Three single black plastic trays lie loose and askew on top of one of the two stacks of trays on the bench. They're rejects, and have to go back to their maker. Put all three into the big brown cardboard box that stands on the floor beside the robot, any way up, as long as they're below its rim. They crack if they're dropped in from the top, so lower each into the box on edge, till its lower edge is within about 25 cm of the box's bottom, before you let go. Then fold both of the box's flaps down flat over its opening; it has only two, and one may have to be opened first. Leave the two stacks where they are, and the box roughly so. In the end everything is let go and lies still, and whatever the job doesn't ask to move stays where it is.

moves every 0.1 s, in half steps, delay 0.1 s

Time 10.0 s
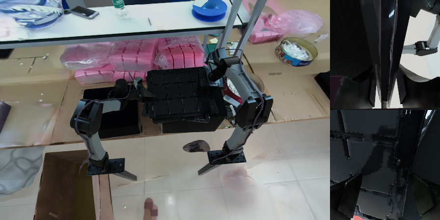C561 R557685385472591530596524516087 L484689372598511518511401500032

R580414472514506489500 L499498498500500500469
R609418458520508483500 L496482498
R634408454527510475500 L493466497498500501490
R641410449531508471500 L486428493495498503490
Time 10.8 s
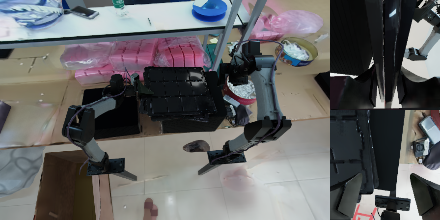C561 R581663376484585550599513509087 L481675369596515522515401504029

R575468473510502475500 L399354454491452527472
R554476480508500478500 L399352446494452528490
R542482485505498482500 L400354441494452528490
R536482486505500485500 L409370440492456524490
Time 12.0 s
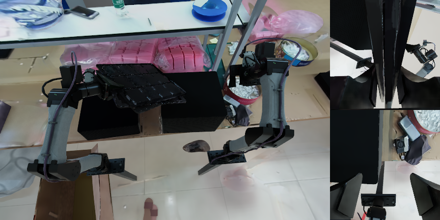C561 R592659371495584554600501509087 L449642355562551559536414537029

R500496504 L505438497525506494490
L505442497522506493490
L507458496517506494490
R499504503 L508470497513506494490
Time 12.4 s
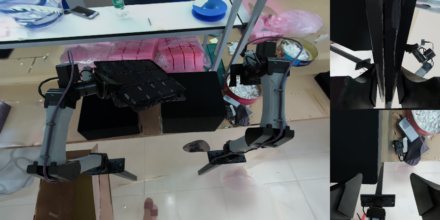C561 R592658371495583555600500509087 L449638354562548562536412532029

R499504503 L507480500509506496490
R499504503 L506488501505504497490
R499504503 L501494502
R497504502
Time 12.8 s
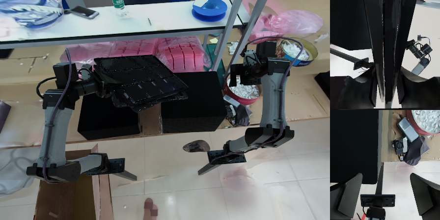C561 R592658371495583555600500509087 L450634354565543562534410527029

R497504502 L499504503
R497504502 L499504503
R498502501 L499504503
L499504503
L499504503
L499504503
L499504503
L499504503
L481500496497488502490
L463498491495476503490
L424490478492452505490
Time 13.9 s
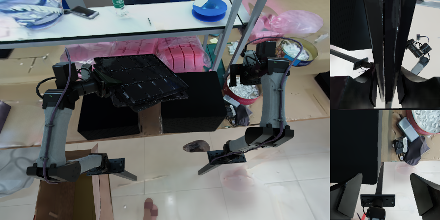C561 R592658371495584554600500509087 L449634354565543563534410526029

L391484463485432507490
L371482452481418507490
L366488451478412507490
L367504448474410505490
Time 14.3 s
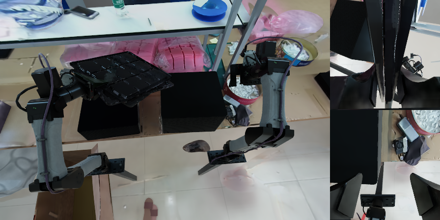C561 R592658371495584554600500509087 L434628350541544580527411536029

L365520446469410501490
L366534439467408497490
L367538434468408495490
L373544425470408493490
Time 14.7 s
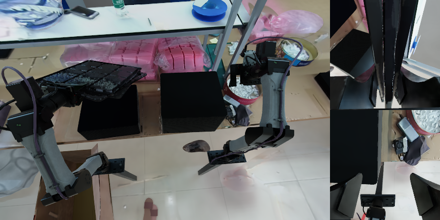C561 R592658371495584554600500509087 L413626342503551586508414551029

L376546418471410492490
L380552413473410491490
L382558409474412489490
L387560409475412487490
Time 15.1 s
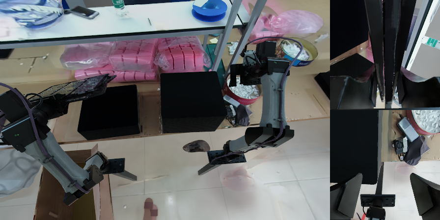C561 R592658371495584554600500509087 L393630331467560573480420556029

L388566408476414485490
L393576407476416482490
L393582405475414480490
L399590396476416477490
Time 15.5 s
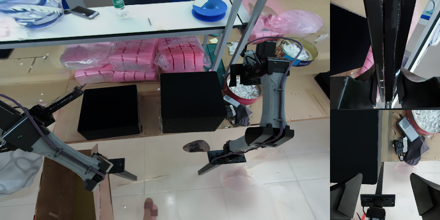C561 R592658371495584554600500509087 L376636318442566548453425547029

L403592386479416478490
L407604374480416477490
L412610367480418477490
L424620361485422476490
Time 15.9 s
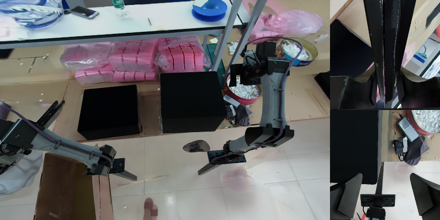C561 R592658371495584554600500509087 L362649302437575518430434527029

L433628355486426475490
L439640361488434474490
L441648369489442472490
L440660389489452469490
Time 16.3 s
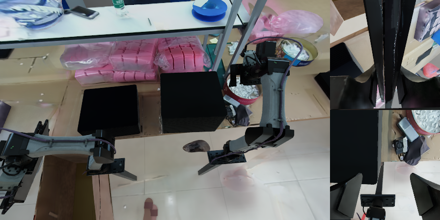C561 R592658371495584554600500509087 L352667281444583493417444499029

L442668402491460468490
L443678423491470468490
L444684436493476467490
L449690450493484467490
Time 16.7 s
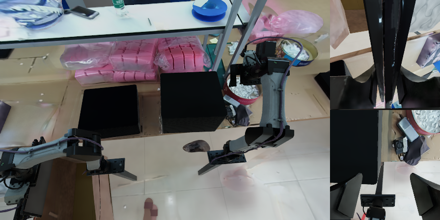C561 R592658371495584554600500509087 L340692269459590486411457485029

L454694458493488467490
L467698464493490467490
L479702468493490467490
L494706473492492469490
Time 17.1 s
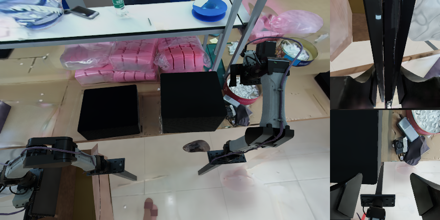C561 R592658371495584554600500509087 L328720266471595487407469482029

L509708477490494470490
L525710484492494472490
L536712486490494473490
L545714488490496473490
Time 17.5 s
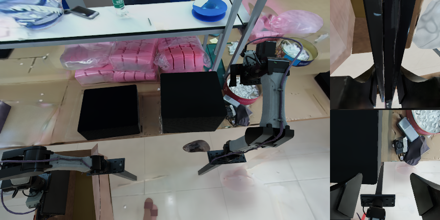C561 R592658371495584554600500509087 L321751264477597489405475481029

L551712491491496475490
L547706489489496476490
L540700488489496479490
L539698487489496479490
